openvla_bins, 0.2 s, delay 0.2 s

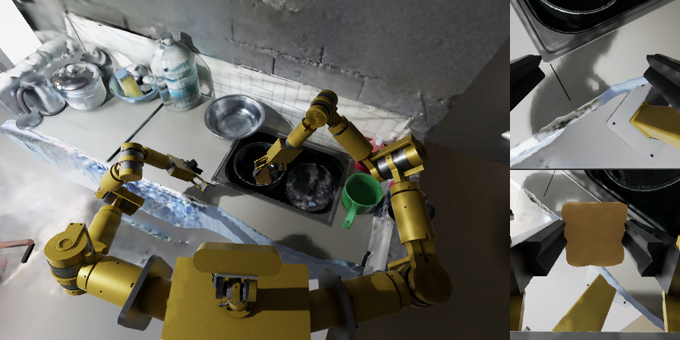R 31 15 1115, -38 44 81, 91 3 41, 52. L -191 43 1193, 48 28 83, 59 59 -55, 91. Camera 1330, 1 -54 -84

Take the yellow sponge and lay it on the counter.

128 128 128 128 128 128 35 172 121 96 155 155 149 255
